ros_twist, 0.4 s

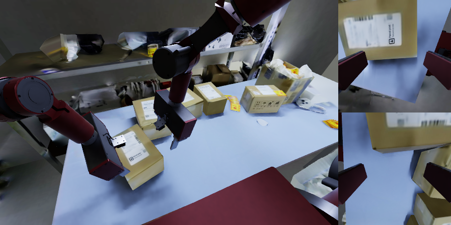R 406 -135 145, 3 19 -98, 98 19 7, 92. L 369 34 154, 14 -24 -96, -98 -19 -9, 92. Base. Head -22 42. Camera 90 -22 556, 70 -27 -67, -36 -93 0

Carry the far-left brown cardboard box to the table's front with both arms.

right_twist: {linear: {x: 0.027, y: 0.016, z: 0.014}, angular: {x: 0.05, y: 0.07, z: 0.07}}
right_gripper: {position: 0.092}
left_twist: {linear: {x: 0.013, y: 0.036, z: 0.006}, angular: {x: -0.01, y: 0.07, z: 0.06}}
left_gripper: {position: 0.092}
cmd_vel: {linear: {x: 0.000, y: 0.000}, angular: {z: 0.000}}
head: {pan: 0.00, tilt: 0.00}
